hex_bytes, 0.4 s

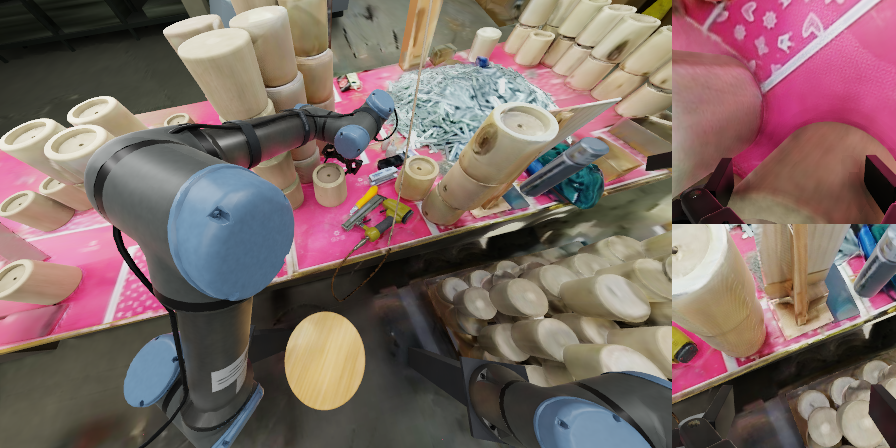R 483 229 197, 5 87 49, 99 3 -14, 88. L -39 561 545, -45 88 15, 82 47 -33, 87. Camera 653, -5 88 47, 100 6 0

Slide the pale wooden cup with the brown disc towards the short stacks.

80080080080080080000048689C7DD83483892A000
